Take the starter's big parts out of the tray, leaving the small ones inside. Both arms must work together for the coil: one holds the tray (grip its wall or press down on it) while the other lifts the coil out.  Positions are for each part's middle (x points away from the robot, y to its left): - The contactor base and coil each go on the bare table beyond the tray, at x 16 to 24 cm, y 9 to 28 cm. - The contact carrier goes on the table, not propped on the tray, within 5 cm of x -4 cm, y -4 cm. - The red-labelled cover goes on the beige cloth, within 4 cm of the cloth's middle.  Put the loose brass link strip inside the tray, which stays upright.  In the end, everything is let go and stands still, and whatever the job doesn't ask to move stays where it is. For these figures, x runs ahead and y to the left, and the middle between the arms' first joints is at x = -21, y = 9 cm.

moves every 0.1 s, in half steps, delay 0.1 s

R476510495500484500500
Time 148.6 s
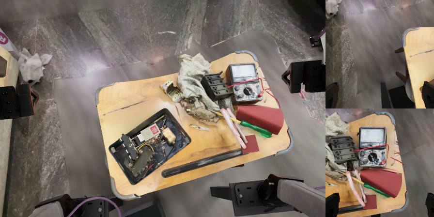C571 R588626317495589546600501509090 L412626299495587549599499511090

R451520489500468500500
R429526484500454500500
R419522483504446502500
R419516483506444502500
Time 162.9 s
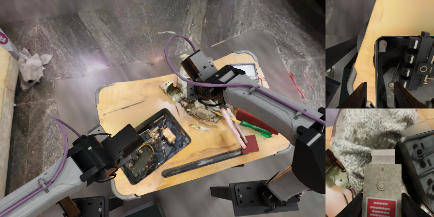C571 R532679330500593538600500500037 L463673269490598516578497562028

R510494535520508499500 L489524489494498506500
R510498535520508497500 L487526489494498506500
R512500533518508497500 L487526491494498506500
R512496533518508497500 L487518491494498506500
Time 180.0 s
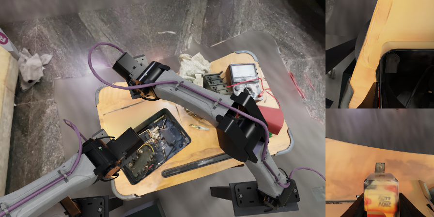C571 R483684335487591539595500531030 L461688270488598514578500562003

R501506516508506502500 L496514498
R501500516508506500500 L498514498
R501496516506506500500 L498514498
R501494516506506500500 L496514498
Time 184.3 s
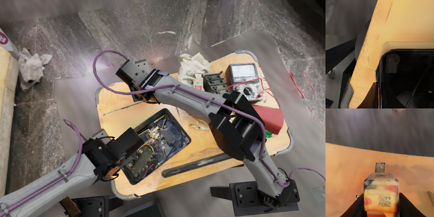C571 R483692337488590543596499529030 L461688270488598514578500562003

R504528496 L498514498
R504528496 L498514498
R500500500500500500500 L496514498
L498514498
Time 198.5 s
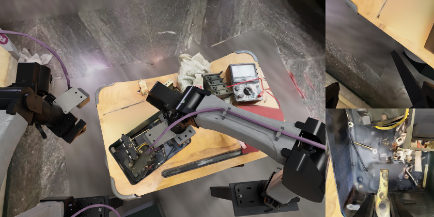C571 R507679289484598492442498581015 L432662296510599514580500440088

R497544478492494502500
R499540480492494502500
R499536480492494500500
R497530482492496500500
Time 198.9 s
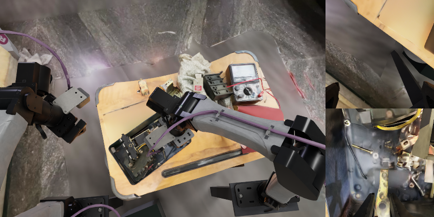C571 R506685288484598491441498581015 L432662296510599514580500440088

R499522480492496500500
R501522480492496500500
R503522478490496499500
R505526478490496499500
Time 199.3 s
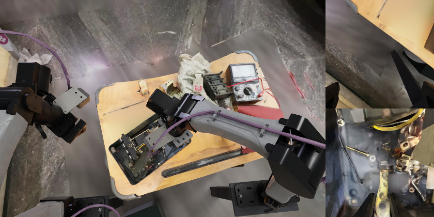C571 R506688288483598492441497581015 L432662296510599514580500440088

R505526478490496499500
R507520476490496499500
R505512478490496499500
R505508478490496499500
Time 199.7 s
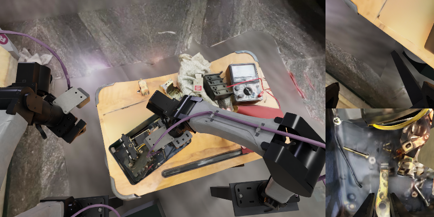C571 R506690288484598492441497581015 L432662296510599514580500440088

R505508478490496499500
R505508478490496499500
R505508478490496499500
R507508476490496499500
R507508476490496499500
R507508480492496498500
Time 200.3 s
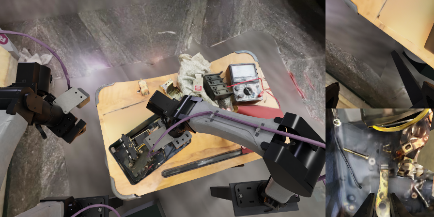C571 R505691288483598491441497580015 L432662296510599514580500440088

R505506482492496498500
R505506484494496498500
R505504484494496498500
R505506484494498498500
R505506484494498498500
R505506484494498498500
R505504484494498498500
R505504484494498498500
R503504486494498498500
R503502488494498498500
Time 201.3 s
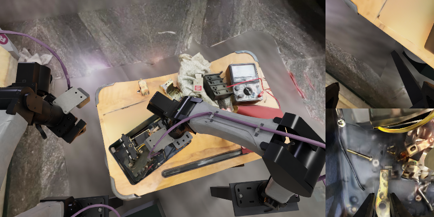C571 R506691287483598490440498580015 L432662296510599514580500440088

R503502488494498498500
R503502488
R503502488
R503502490
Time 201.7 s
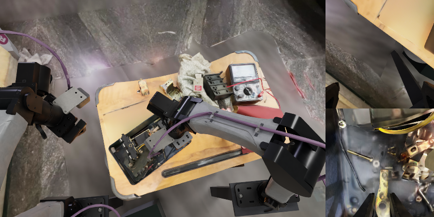C571 R506691287483598489440498580015 L432662296510599514580500440088

R505502490
R506502492
R504500494
R506500494
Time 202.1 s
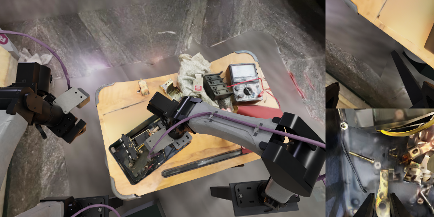C571 R506691286483598488440499580015 L432662296510599514580500440088

R506506494
R506512494
R506514494
R504518494
R500518498
R498516498
R498516498
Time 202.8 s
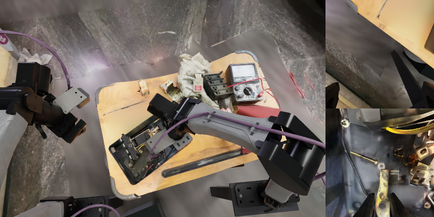C571 R506694286484598487440501580015 L432662296510599514580500440088

R500516498
R500514498
R498516500
R498518500
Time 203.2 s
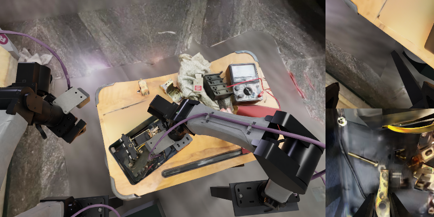C571 R506696286484598487440501580015 L432662296510599514580500440088

R498516500
R500516498
R500520498
R502520500
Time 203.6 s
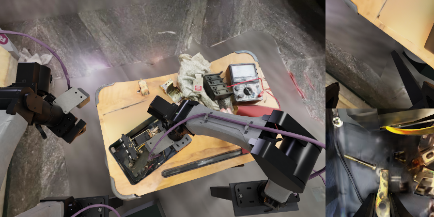C571 R506697286483598487440500580015 L432662296510599514580500440088

R500500500
R500500500500500500500
hold
hold
R500500500500500500514
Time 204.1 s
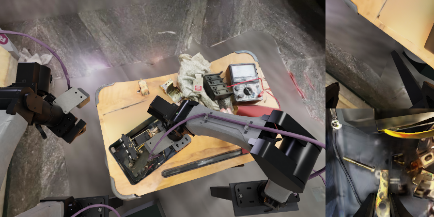C571 R505697286482598487440500580015 L432662296510599514580500440088

R500500500500500500513
R502500500500500500508
hold
hold
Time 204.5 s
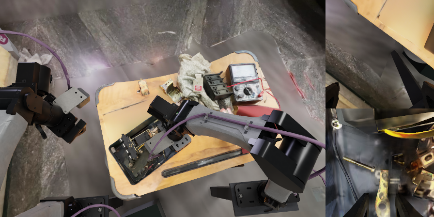C571 R505697286482598487440500580027 L432662296510599514580500440088

hold
R502454502
R504408504
R504364506
R503332510
R490346503502504508500
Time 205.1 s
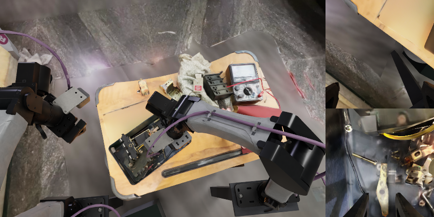C571 R505687286483598487439500579027 L432662296510599514580500440088

R484376493498510508500
R465426486495516514537
R451456487495522518537
R441468485495522524519
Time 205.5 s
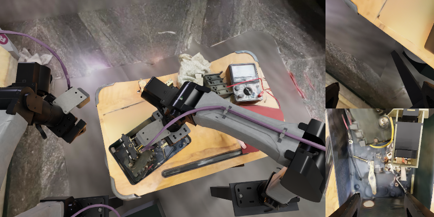C571 R500672287477597488442496582054 L432662296510599514580500440088

R448470495499518522500
R450476503501516522500
R454484505503514518500
R456488503503512518500
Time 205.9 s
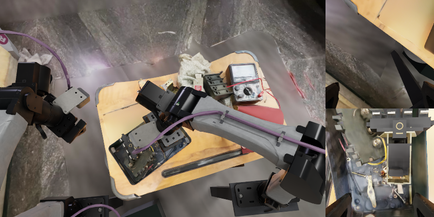C571 R494671285470595488449494586064 L432662296510599514580500440088

R460494500501510514500
R466498502501510512500
R472502504501508510500
R478510501500506508500
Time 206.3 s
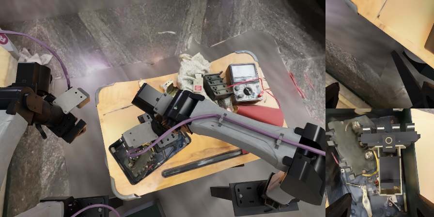C571 R490670285464593491452490587064 L432662296510599514580500440088

R482516501500504504500
R482516501
R484508503
R486502503500504504500
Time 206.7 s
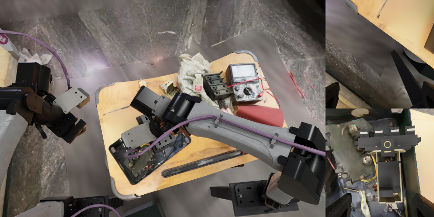C571 R488672285464593491453490588064 L432662296510599514580500440088

R490498503500504504500
R490498503
R492498502
R492498502
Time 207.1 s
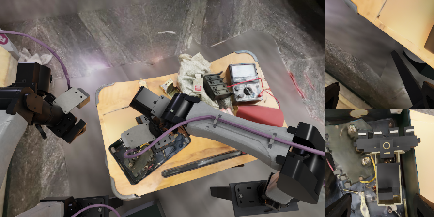C571 R488673285463593491453490588064 L432662296510599514580500440088

R492498502
R492498502
R492498502
R492498502
R494500500
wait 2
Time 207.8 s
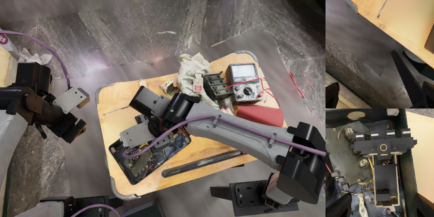C571 R487672285462592491454490588064 L432662296510599514580500440088

hold
hold
R494516498
R490530497500498500500
R482548495
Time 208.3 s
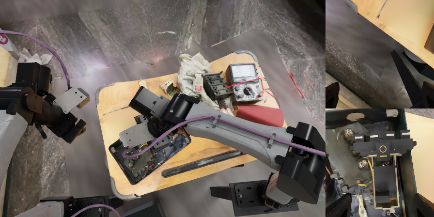C571 R486673285462592491454489588064 L432662296510599514580500440088

R474558496
R474544500
R476526503
R480510507502500506500
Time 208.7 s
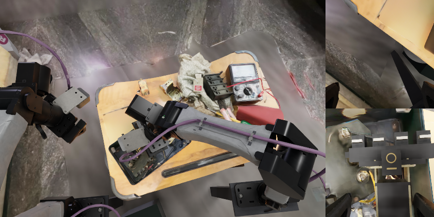C571 R484682283464593489453492588064 L432662296510599514580500440088

R483506509502500506500
R488504507502500504492
R492502504502500502492
R496502502502500500484
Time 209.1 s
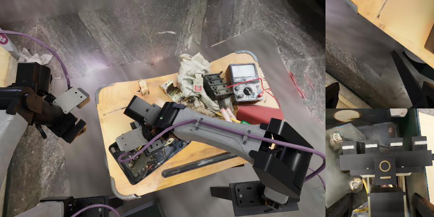C571 R482684284462592490453490588059 L432662296510599514580500440088

R498500502502500500484
R498500502502500500484
R498500504502500500484
R500500502500500500484
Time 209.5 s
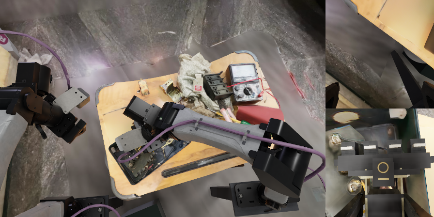C571 R481684284461592491453489588036 L432662296510599514580500440088

R502500502500500498484
R502500502500500498492
R502500502500500498492
R504470502500500498492
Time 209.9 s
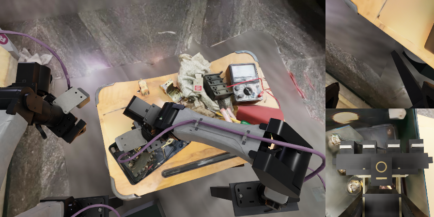C571 R481684284461592491453489588033 L432662296510599514580500440089

R506440502
R504436504
R500412508
R502394508504500506490
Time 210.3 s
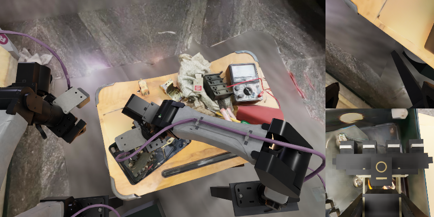C571 R482681283464593489453492588033 L432662296510599514580500440089

R502398508504500506490
R514390507504502508490
R526386504504504506490
R554404503504512500490
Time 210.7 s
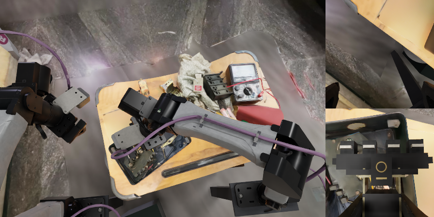C571 R483672283466593488453494588033 L432662296510599514580500440089

R576422505504522498490
R593444508506530492490
R605466508503534488490 L523504487
R603476508503534486490 L546510473
